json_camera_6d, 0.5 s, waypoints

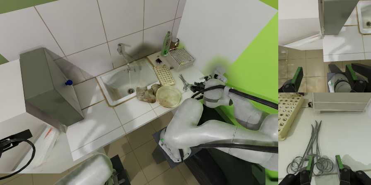R 444 -65 1127, -37 -34 87, 89 -38 23, 49. L -418 161 456, -24 6 97, 88 -41 24, 91. Camera 961, 0 -51 -86
{"right": {"position": [0.444, -0.065, 1.127], "rotation": [-0.255, -0.860, -0.443, 0.895, -0.383, 0.228], "gripper": 0.049}, "left": {"position": [-0.418, 0.161, 0.456], "rotation": [-0.412, -0.910, -0.044, 0.879, -0.409, 0.245], "gripper": 0.091}}

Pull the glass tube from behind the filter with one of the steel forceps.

{"right": {"position": [0.456, -0.068, 1.132], "rotation": [-0.257, -0.859, -0.443, 0.893, -0.386, 0.230], "gripper": 0.049}, "left": {"position": [-0.418, 0.161, 0.456], "rotation": [-0.412, -0.910, -0.043, 0.879, -0.409, 0.244], "gripper": 0.091}}
